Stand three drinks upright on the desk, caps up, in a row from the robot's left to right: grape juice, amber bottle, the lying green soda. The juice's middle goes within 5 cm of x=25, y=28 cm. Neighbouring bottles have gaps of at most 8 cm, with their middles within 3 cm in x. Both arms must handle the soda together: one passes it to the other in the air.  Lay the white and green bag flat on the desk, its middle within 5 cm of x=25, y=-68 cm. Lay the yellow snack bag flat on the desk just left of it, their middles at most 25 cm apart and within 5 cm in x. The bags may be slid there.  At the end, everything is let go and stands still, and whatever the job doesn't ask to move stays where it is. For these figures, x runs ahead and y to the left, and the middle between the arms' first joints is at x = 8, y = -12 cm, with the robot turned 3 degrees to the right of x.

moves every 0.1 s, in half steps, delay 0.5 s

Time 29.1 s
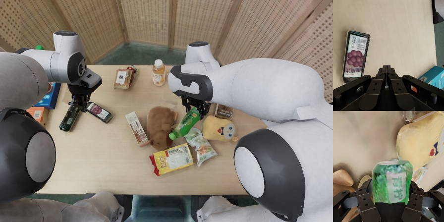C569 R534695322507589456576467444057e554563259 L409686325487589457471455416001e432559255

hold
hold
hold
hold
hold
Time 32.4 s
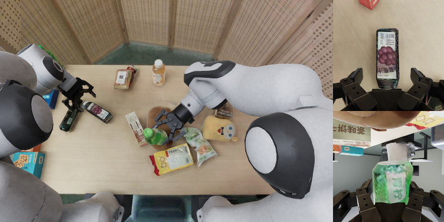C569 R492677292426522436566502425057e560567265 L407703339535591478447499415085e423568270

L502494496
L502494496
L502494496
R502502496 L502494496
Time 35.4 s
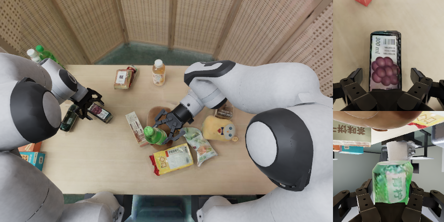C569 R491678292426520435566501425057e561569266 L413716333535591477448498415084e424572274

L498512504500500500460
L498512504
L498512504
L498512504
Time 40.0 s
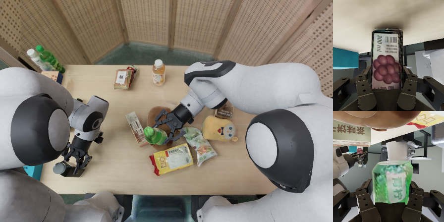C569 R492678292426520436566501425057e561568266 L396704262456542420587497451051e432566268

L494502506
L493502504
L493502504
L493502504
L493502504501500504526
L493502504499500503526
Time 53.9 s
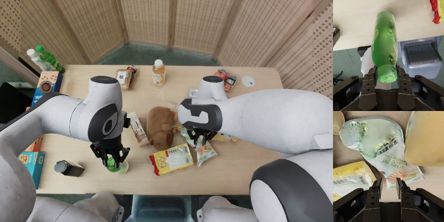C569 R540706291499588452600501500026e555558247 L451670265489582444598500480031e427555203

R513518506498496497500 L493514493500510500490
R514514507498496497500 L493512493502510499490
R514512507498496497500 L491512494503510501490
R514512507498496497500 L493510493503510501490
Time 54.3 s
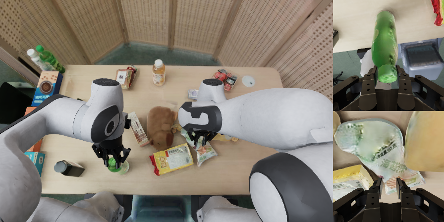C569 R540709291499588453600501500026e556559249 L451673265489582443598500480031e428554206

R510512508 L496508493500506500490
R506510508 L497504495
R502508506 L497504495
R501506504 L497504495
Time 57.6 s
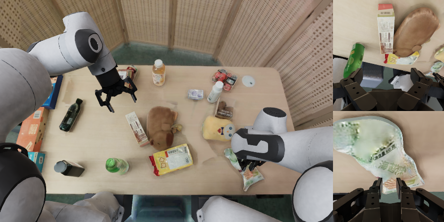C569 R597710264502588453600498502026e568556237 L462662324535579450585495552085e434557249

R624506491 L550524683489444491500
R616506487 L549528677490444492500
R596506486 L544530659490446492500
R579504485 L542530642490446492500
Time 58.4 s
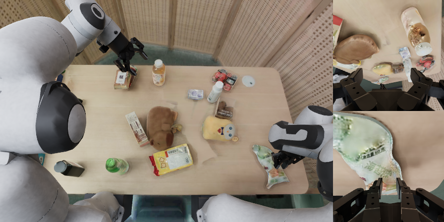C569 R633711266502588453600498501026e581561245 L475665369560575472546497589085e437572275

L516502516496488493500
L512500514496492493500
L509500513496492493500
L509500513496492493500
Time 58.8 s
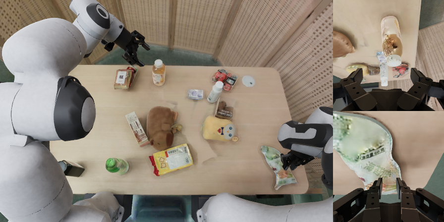C569 R641712265502588453600499501026e585563246 L480670384567573487521498598085e438578282

L508502512497494495500
L504504509
L501502509
L500500507
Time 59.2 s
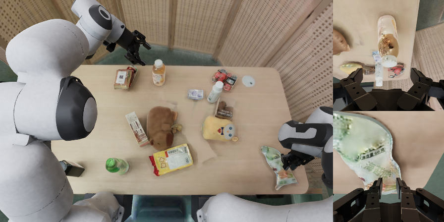C569 R641712265501588452600500502026e585563247 L481670385568572488518499598085e438578282

L500498507
L501496504
L501498502
L500498500
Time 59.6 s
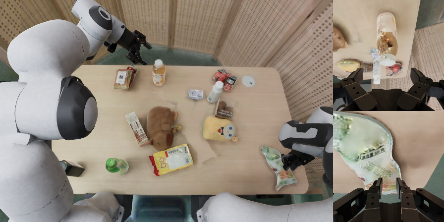C569 R641712264501588452600500502026e586563247 L482671386570571489516501599085e438579282

hold
hold
L499500496
L499500496
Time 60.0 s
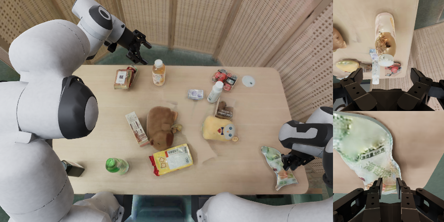C569 R641712264501588452600500502026e586563247 L482671387570571489515500599085e438579283

L499500496
L499500496
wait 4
R486480500500498500509 L522518493
R472460502500498500509 L545536489
R443440505502500499513 L562554485
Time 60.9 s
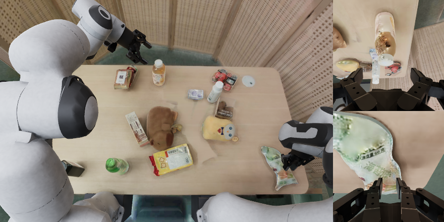C569 R641712264501588452600500502026e585563246 L482671387570571489516500599085e438580283

R417420505503500498505 L570568487
R391408506505500497508 L563564489
R372404504504500495500 L550556493
R364410502504502492505 L528534495
R360420500504502492500 L512516499
R362430499506502491500 L501506502506498501500
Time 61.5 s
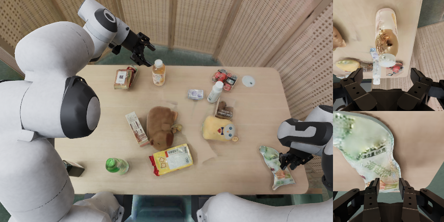C569 R637710265499587451600502502037e583562245 L487675385570570487517501599085e439581284

R364438498506504491500 L498500501506498501500
R365446496505504489500 L498500501506498501460
R366450498505504489500 L498500501506498501460
R366456498505502489500 L499500498506498501460
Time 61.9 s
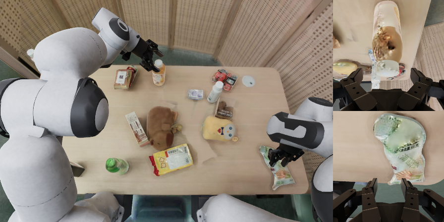C569 R617698268498587450600504503045e571556234 L496683384570570486517503599085e442583286

R369460499506502491500 L499500496504500502460
R369464499506502491500 L500498493503500501460
R372468499506504491500 L500496493501500502460
R372474499506504491500 L498496494500500500464
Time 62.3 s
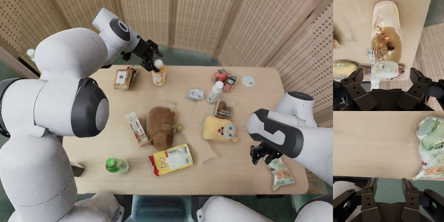C569 R598692269498587451600504503045e561553224 L495683384570570487516502599075e443584286

R375478500506504491500 L498496497500500500464
R376484501505504489500 L494476487500500500464
R376488501503504491500 L490454478
R377492503504504492500 L479430458500512500490
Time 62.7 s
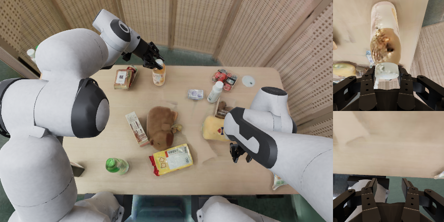C569 R576688271498587451600504504045e555553216 L496683384570571489516500599036e443583285

R376496509504504492500 L469410443500522500490
R377504515504504492500 L450396422500536500490
R376514520504504492500 L434392409498546501490
R381528524503504493500 L422400401498550501490
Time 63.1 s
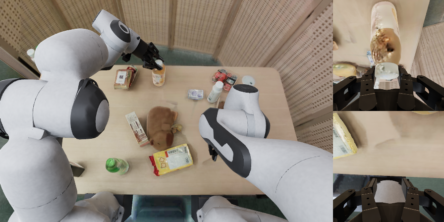C569 R552687272499587451600503503045e552553212 L495683383570571489515500599036e443581283

R384540525501504494500 L414410401498548501490
R400550524499506496500 L417428409499544503490
R415556523499506496500 L423442414499540503490
R440558521499506496500 L437454427499532503490
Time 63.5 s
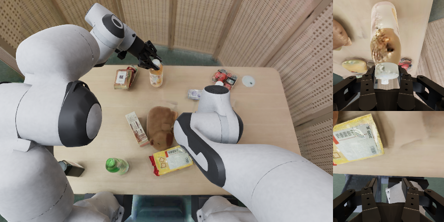C569 R534686272500588452600502504045e551553212 L491672375569570482526499597036e441576279

R460558520501506497500 L445464436499528503490
R480542516501506497500 L461476459498520504490
R491524516502506496500 L474484476498512504490
R497508514504506495500 L483488489498508504490
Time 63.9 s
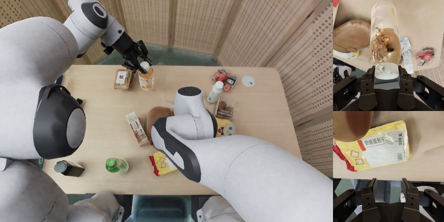C569 R517691273501588453600501504045e549553221 L480659361563570466548499588036e437569272

R499500517506504494500 L485492496498506504490
R501496516506504494500 L486492497499506506490
R503496515506504494500 L486492497499504506490
R503498512506502494500 L488490501
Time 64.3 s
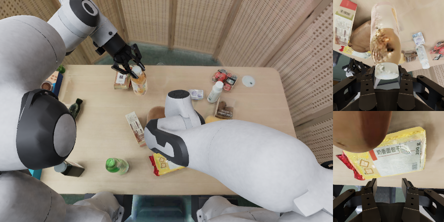C569 R511699274500587451600502504045e547555233 L474655353559570459558499582036e435566268

R506500508504500495500 L492488503
R508500504 L496490505
R508500502 L501494504
R507500503 L502500503
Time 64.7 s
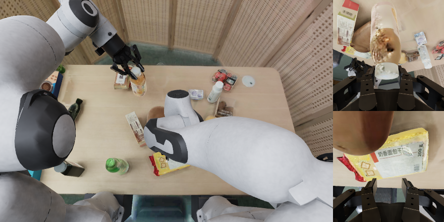C569 R510700274499587451600502502045e547555235 L473655352558570458559499581036e435566267

R506500501 L504502502
R503498501 L503504501
R502498499 L501504502
L499504503
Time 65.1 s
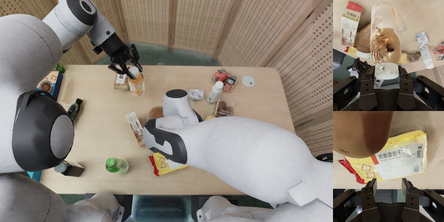C569 R510700275501588453600500501045e547555235 L471654351557571458560499580036e435566267

L499504503
R499524498 L482494481500506500490
R494548499 L464486457500514500490
R495564496 L444476420499526498490
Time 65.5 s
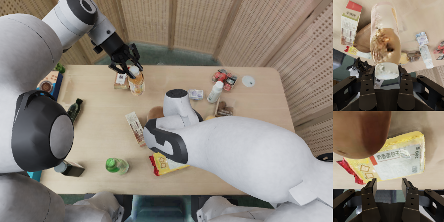C569 R510700276501588453600500502045e547555235 L472653351556571458560500580036e435566267

R494572492 L429468391502536496490
R496568491 L421468368504538495490
R497558492 L420472352504540495490
R498540494 L420482342504538495490
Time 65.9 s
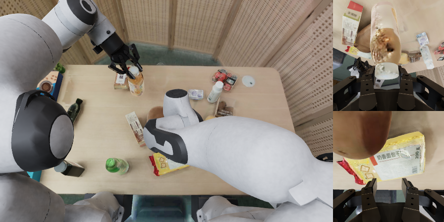C569 R510700276501589454600500502045e547555236 L471653350555571456561501579036e434565266

R496524498 L423492338504538495490
R519514497 L424502337504536492490
R544514494 L426510335504536492490
R580514490 L427522337504536492490
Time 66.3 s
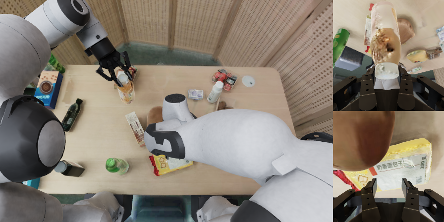C569 R510708276501589454600500502045e546557243 L460650338546571446574503568036e433562261

R613514485 L430528338504536492490
R640512479 L434540340504536492490
R656512470 L436550343506536491490
R660512465 L444564352507538493490
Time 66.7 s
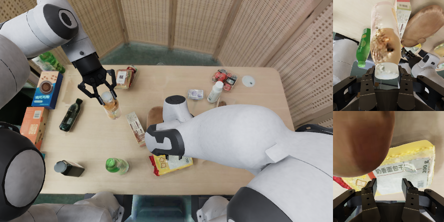C569 R510710276501589454600500502045e546558246 L447649317534571438585504552036e431557248

R655512461 L450572358509538492490
R647512461 L462578371508536490490
R643512462 L473580384508536490490
R639512463 L483578403506534491490
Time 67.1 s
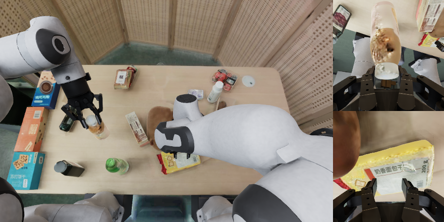C569 R525711277501589454600499501045e549557244 L433653292521569431594505533036e430553233

R637512464 L489574418506534491490
R635512465 L497566442507526493490
R631512465 L504560459507518493490
R629512466502498506500 L508552476506512494490
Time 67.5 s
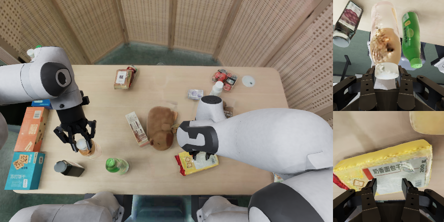C569 R544711275502588453600498501045e554556241 L426662276511569428598504518036e430553224

R628512468502498506500 L506546484506510494490
R620512470502498506500 L505542489503510493490
R612514473502498506500 L504540492501510494490
R592514479502498506500 L504538492499508496490
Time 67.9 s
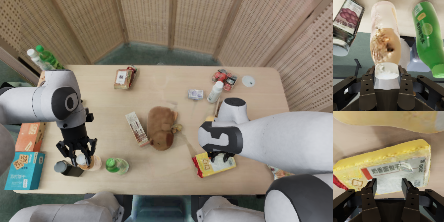C569 R564711273503588452600497501045e559555239 L423672266503569428600503507036e430553220

R577514485502498506500 L504538492498508494490
R549514491499498506500 L504530492498508494490
R527516494499496506500 L504524492498508494490
R512516497499496506500 L504518492498508494490
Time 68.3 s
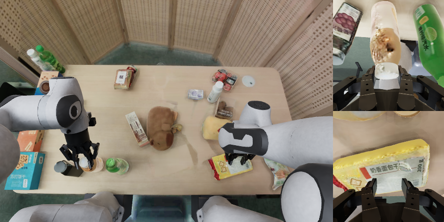C569 R585710269503588453600497501045e564555237 L423678264502571430600502505036e430553220

R508516497499496506500 L504514492498508494490
R508516497499496506500 L504514492499508496490
R508516497499496506500 L506514494499508496490
R506514498 L504512492499506496490
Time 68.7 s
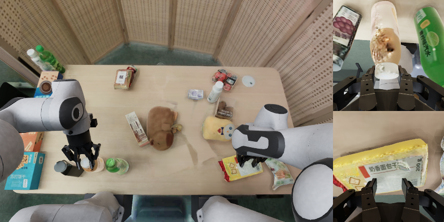C569 R594710267502589454600498500045e567555237 L423681264502571430600502505036e430553222

R506512498 L503508493
R503512498 L501504497
R503510498 L499502498
R502510499
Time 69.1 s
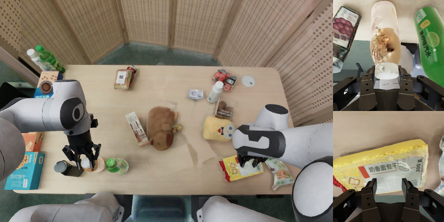C569 R594711267502589454600499501045e567555237 L424682264501571429600502503036e430553223

R502510499
R502510499
R502510499
R502510499
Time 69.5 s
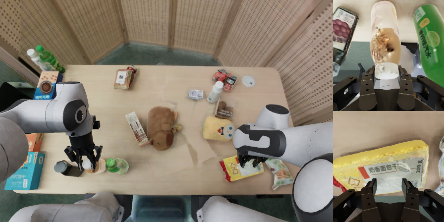C569 R594711267501589454600499501045e568556238 L424683263501570429600500501036e430553224

R502510499
R502510499
R503492501 L501502502
R502474503 L501506502
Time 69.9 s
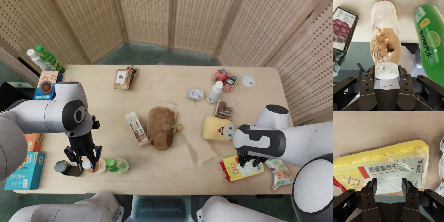C569 R594711267501589454600499501045e568556238 L424683263501571429600500502036e430553224

R501448509 L500506500
R500424514 L500506500
R496404519 L501504497500500500526
R490394524 L501504497500500500526
R481398522 L501504497500500500526
R477406520 L501504497500500500518
R474420515 L500480522500500500512
R473430511 L500454546500500500506
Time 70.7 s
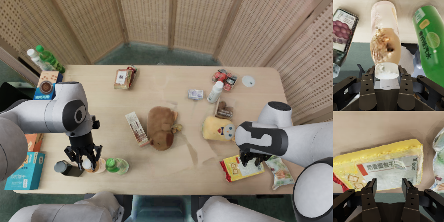C569 R597707269502588452600499502045e567555235 L424683263501571429600500501036e430553224

R473450506 L501412574500500500520
R472464502 L502376593498500501514
R472476497 L505364593499498498516
R473482496 L507362587
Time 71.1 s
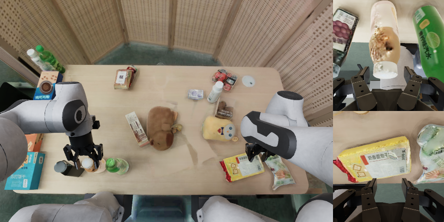C569 R598695272503588453600498502045e563553226 L424683263501571430600500501062e430553224

R473482496 L511382570
R473482496 L513402556
R477482498 L516436535
R484486498 L518464519
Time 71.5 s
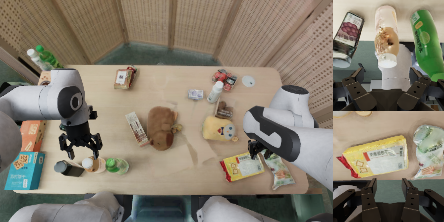C569 R598689274503588453600498502045e561553222 L423673272500571429600501501081e430553224

R492492498 L519484507
R497498495 L520492501495498496500
R498504494 L520494501495498496500
R498506494 L517494503
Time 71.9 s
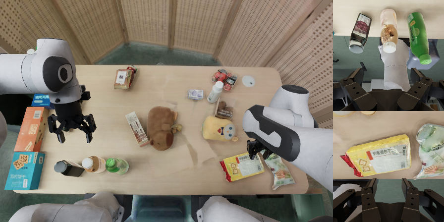C569 R596688274501588453600500502045e560553221 L421655283499572430600502501085e430553224

R499506496 L509496506
R502504499 L502496506
R503504501 L498498504
R502502503
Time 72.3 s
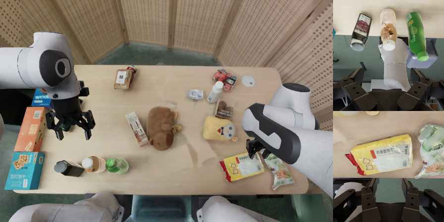C569 R595686274501589454600500502045e559553219 L422653284500571430600501501085e430553224

R502502503
R502502503
R502502503
R504502502
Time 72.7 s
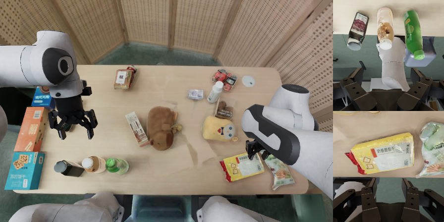C569 R594687273501588453600500502045e559553218 L424653284501570429600500501085e430553225

hold
hold
hold
hold
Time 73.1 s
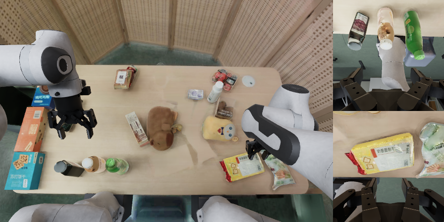C569 R594687273501588453600500502045e559553218 L424653284501570429600500502085e430553226

hold
hold
hold
hold
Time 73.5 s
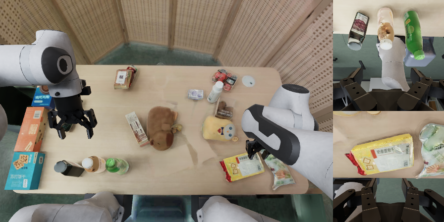C569 R594687274501589454600500502045e559553218 L424653284501570429600500502085e430553226

hold
hold
hold
hold
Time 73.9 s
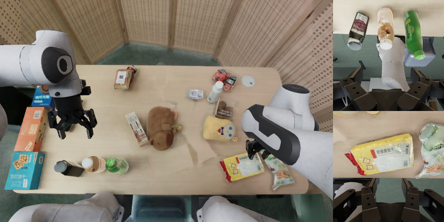C569 R595687273501589454600500502045e559553218 L424653284501570429600500502085e430553226

hold
hold
hold
hold
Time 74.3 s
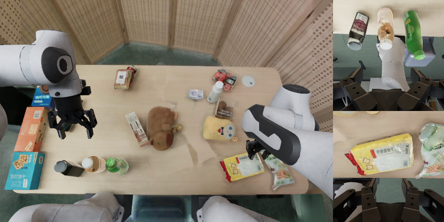C569 R595687273500589454600500501045e559553218 L424653284501570429600500502085e430553226

done
